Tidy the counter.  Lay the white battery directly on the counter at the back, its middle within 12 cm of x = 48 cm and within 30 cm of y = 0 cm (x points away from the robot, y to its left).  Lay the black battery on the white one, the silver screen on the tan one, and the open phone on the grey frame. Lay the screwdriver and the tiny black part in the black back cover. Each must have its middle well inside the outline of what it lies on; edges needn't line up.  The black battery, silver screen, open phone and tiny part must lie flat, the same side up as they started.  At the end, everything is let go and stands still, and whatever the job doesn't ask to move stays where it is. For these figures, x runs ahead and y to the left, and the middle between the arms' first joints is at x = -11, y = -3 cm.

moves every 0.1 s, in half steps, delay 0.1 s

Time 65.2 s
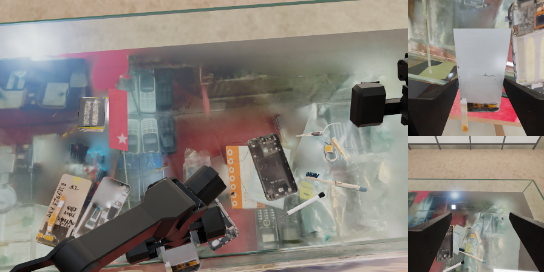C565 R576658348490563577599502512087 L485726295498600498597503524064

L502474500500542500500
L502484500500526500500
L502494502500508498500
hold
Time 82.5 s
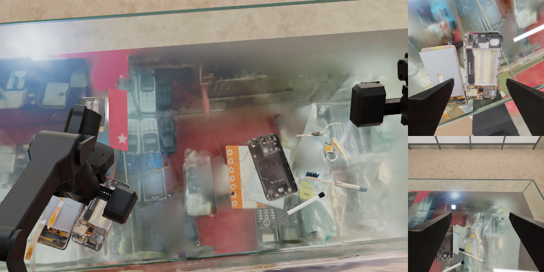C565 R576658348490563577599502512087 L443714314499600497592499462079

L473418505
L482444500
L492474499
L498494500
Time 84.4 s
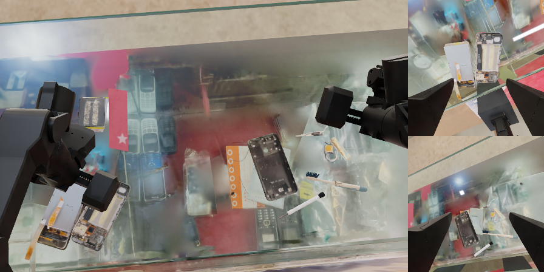C565 R563683343486584553593529479087 L439702314500600497592499462079

R464582464462534518500
R466580460460536514500
R471576457461536510500
R473572453463536506500
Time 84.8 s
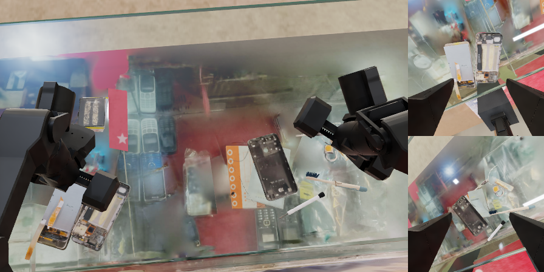C565 R557698335488594532581528449087 L439702314500600497592499462079

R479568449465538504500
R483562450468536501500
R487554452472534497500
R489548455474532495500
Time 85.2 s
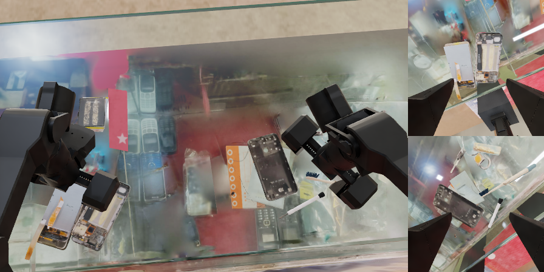C565 R553711325494599513565514425087 L439702314500600497592499462079

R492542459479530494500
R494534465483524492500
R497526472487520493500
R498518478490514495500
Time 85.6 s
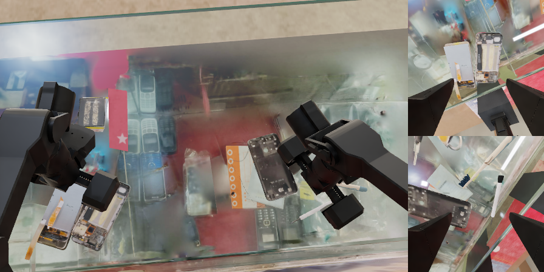C565 R552718318500600501551501414087 L439702314500600497592499462079

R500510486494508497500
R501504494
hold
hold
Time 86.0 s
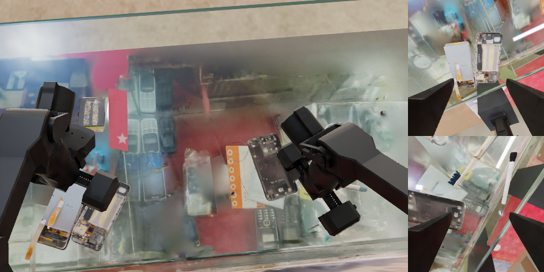C565 R552719316501600499548499412087 L439702314500600497592499462079

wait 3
R519504494500502500500
R563512479500508500500
R592518464500512500500
R578518464500510500500
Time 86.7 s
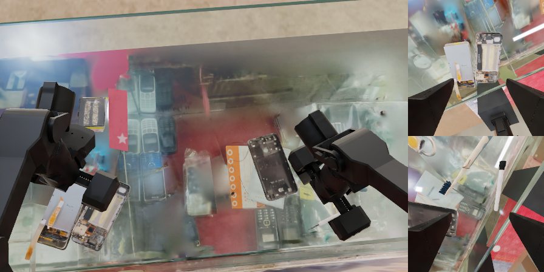C565 R562721312501600498543498410087 L439702314500600497592499462079

R536510480
R509502495
hold
hold
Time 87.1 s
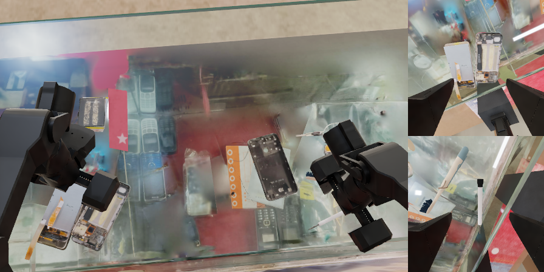C565 R567722310501600498542498409087 L439702314500600497592499462079

hold
R500508500500498500460
R500518500500498500460
R502522498500500500460
R502522498500500500480
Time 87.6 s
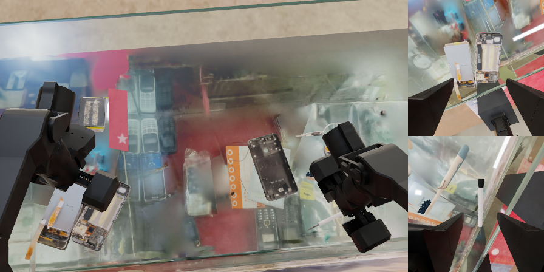C565 R567724310501600499542499409028 L439702314500600497592499462079

R502522498
R500524498
R500518500
R500514500
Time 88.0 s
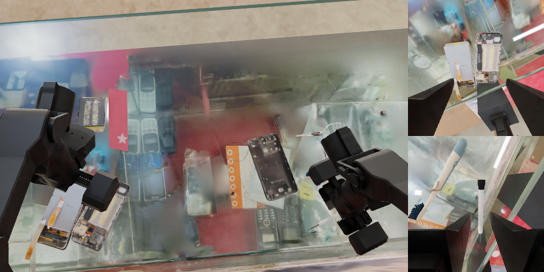C565 R567729310501600499542499409029 L439702314500600497592499462079

R500508500
R500506498
R500504500500500500477
R500502498500500500477
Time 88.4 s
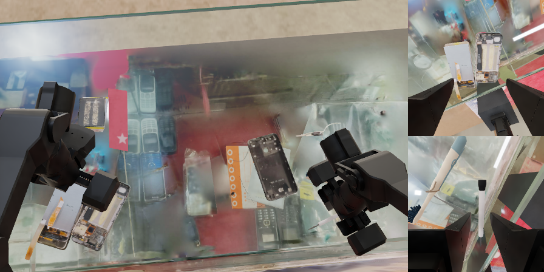C565 R567730310501600499542499409016 L439702314500600497592499462079

R500500498500500500490
hold
hold
hold
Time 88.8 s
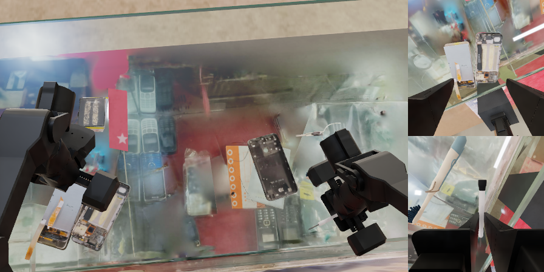C565 R567730310501600499542499409005 L439702314500600497592499462079

R500496500500500500507
R500490500
R500482500
R500476502
R500474502500486500500
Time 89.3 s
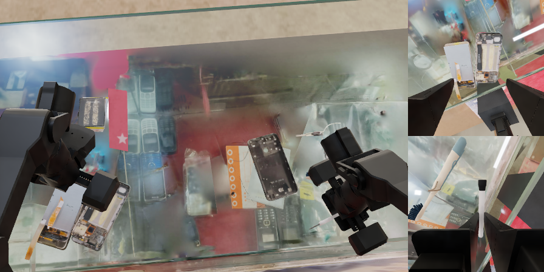C565 R567727310501600499542499409005 L439702314500600497592499462079

R500474502500472500500
R500476500500462500500
R500476500500458500500
R500486500500474500500
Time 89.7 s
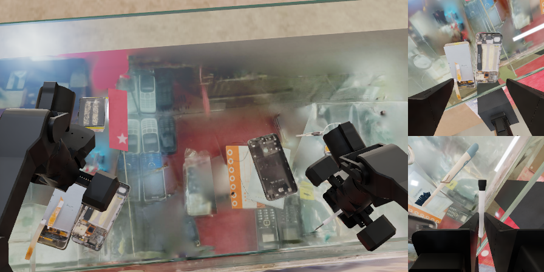C565 R567722310501600499562498422005 L439702314500600497592499462079

R500494502500492500500
hold
hold
hold
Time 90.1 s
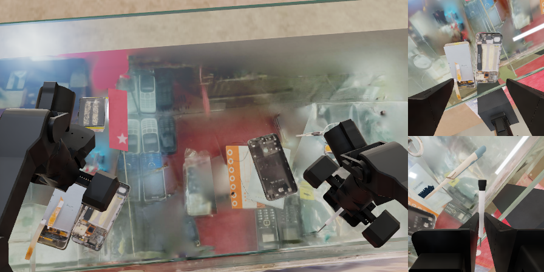C565 R567721310501600499565498424005 L439702314500600497592499462079

hold
R496498504500496500500
R488496517500484500500
R476492534500470500500
R464490550500456500500
R453490559500446500500
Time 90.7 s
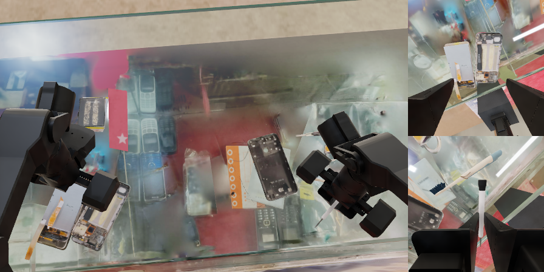C565 R563720316501600498578498437005 L439702314500600497592499462079

R444492566500438500500
R438498570500434500500
R436504567500432500500
R437508562500434500500
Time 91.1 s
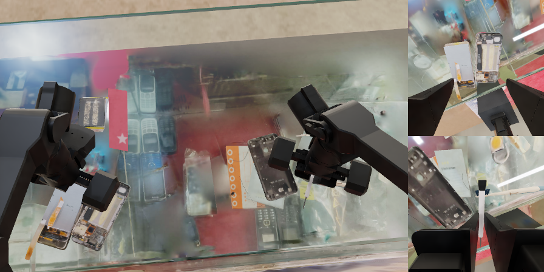C565 R551720330501600498597499477005 L439702314500600497592499462079

R440512552500440500500
R447514545500450500500
R460512532500462500500
R476508519500476500500
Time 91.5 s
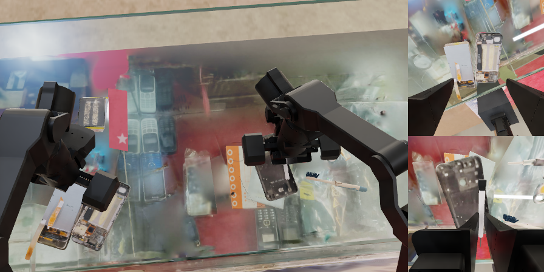C565 R541723339501600498599499513005 L439702314500600497592499462079

R491504507500490500500
hold
hold
hold
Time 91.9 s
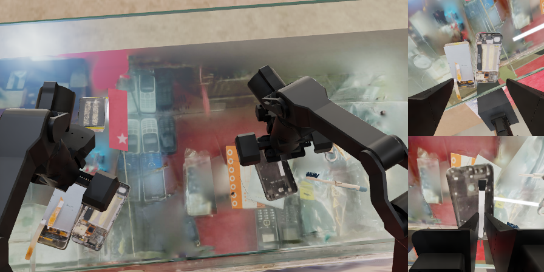C565 R540723339501600498598499518005 L439702314500600497592499462079

hold
R502510500
R502520502
R502516500
R500516500
R500518500
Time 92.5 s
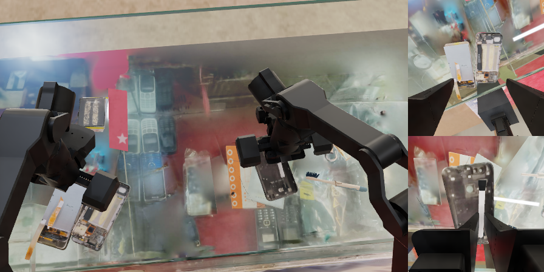C565 R540726339501600498598499517005 L439702314500600497592499462079

R500516500
R500510500
R500508500
R500508500
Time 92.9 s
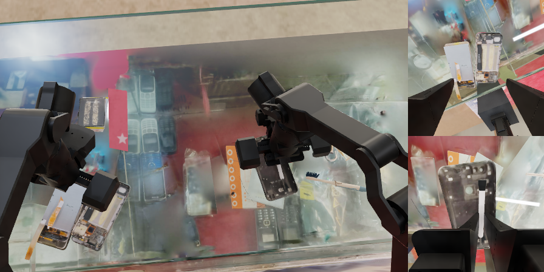C565 R540729340501600498598499517005 L439702314500600497592499462079

R500504500
R500502500500498500514
R500502500500498500514
R500502498500498500508
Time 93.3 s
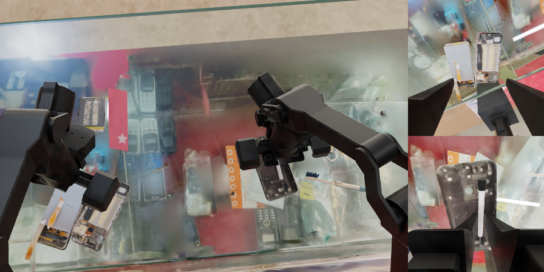C565 R540730340501600498598499518022 L439702314500600497592499462079

hold
R500496500
R500490500
R500484500
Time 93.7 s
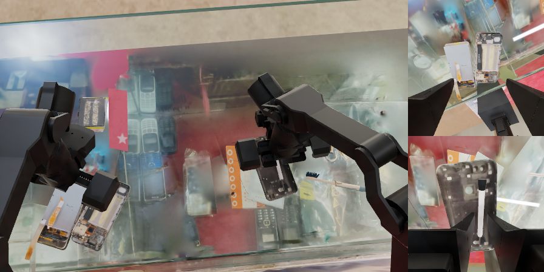C565 R540729340501600498598499518018 L439702314500600497592499462079

R500478500
R498474502500514500500
R498474502500528500500
R500474500500538500500
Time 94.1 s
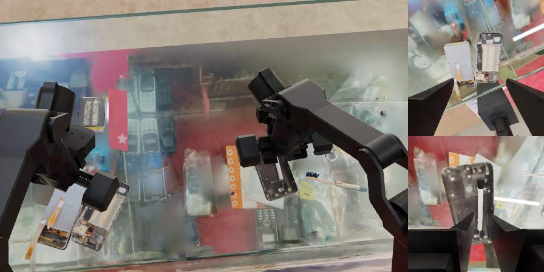C565 R540725340501600498600499510018 L439702314500600497592499462079

R500474498500542500500
R500484500500526500500
R500494502502508500500
hold
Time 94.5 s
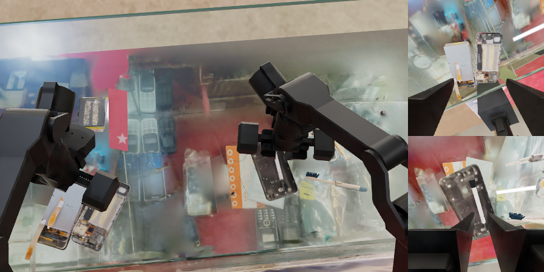C565 R540721340502600498600498491018 L439702314500600497592499462079

hold
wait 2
R496500498500502502500
R485500492500508500500
R471500485500516500500
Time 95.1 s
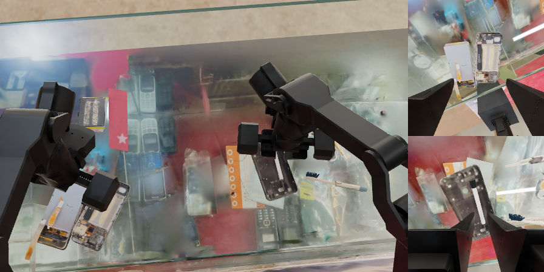C565 R539721339501600499599498490018 L439702314500600497592499462079

R458498479500524500500
R453500473498528500500
R447502468500532500500
R444500462500534500500
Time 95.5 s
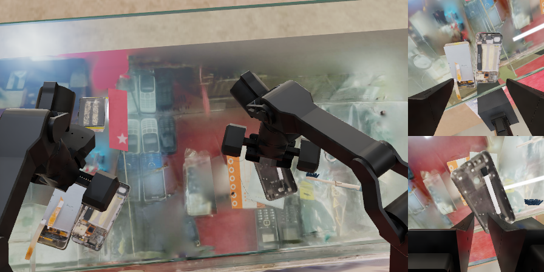C565 R530721334502600499596498472018 L439702314500600497592499462079

R444500460500534500500
R448500460500532500500
R454500463500530500500
R461500466500526500500
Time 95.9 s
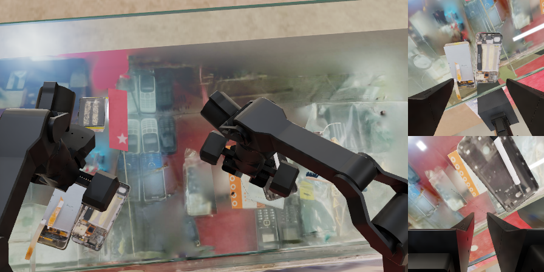C565 R519721326502600499587498451018 L439702314500600497592499462079

R471500473500520500500
R482500484500514500500
R492502495
hold
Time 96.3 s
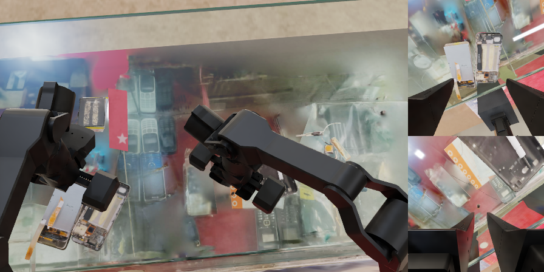C565 R515721322502600499581498442018 L439702314500600497592499462079

hold
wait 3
R500508500
R500516500
R500516500
